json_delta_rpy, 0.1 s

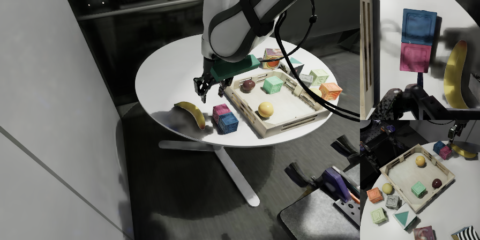R 575 239 121, 1 2 -100, 2 100 2, 64. Camera 147 533 547, 65 -25 -72, -42 -90 -7

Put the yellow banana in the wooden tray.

{"arm": {"position": {"x": 11.9, "y": 6.8, "z": -2.8}, "rotation": {"roll": -0.1, "pitch": 0.0, "yaw": 1.0}, "grip": 0.74}}
